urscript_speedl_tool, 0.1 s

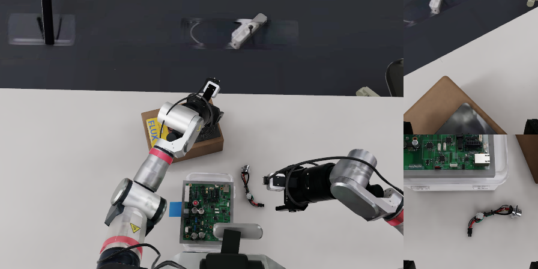R 214 994 217, -50 86 6, 6 -4 100, 88. L 9 1122 534, 32 78 53, 85 0 -52, 87. Camera 1261, -1 93 36, 100 1 0

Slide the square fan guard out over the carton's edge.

speedl(in_tool([0.000, 0.000, 0.000, 0.00, 0.00, 0.00]), a=5) # right
rq_move(0) # right
speedl(in_tool([-0.006, -0.003, 0.013, 0.00, 0.00, 0.00]), a=5) # left
rq_move(1) # left
